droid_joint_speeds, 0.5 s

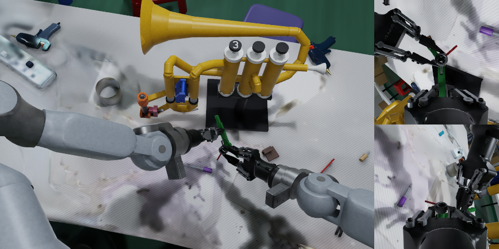R joints 0 39 -78 109 -1 -5 0, 439 17 141, 41 77 -48, 60 17 78, 26. L joints 149 43 -72 -115 29 22 10, 494 43 156, 56 -53 -64, -3 76 -65, 16. Camera 95 58 1046, 41 9 -91, 21 -98 0

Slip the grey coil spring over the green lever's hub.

[0.00, 0.01, 0.00, -0.04, 0.00, 0.04, 0.00, 1.00, 0.00, 0.00, 0.00, 0.00, 0.00, 0.00, 0.00, 1.00]
